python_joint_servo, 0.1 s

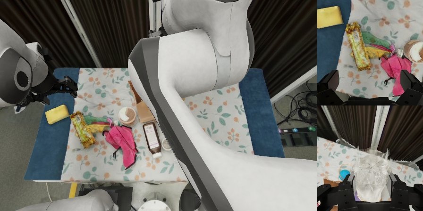R joints 3 -27 19 -128 8 136 -48, 497 -25 477, 52 16 -84, 36 -93 4, 40. L joints 12 -32 1 -146 1 114 -52, 363 337 311, 0 0 -100, 34 -94 0, 85. Camera 115 -19 878, 38 3 -92, 5 -100 -1
right.servo_j([0.047, -0.469, 0.338, -2.242, 0.147, 2.370, -0.846])
right.gripper.move(0.040)
left.servo_j([0.212, -0.561, 0.022, -2.547, 0.011, 1.983, -0.906])
left.gripper.move(0.085)

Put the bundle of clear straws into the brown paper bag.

right.servo_j([0.036, -0.515, 0.387, -2.289, 0.110, 2.431, -0.795])
right.gripper.move(0.025)
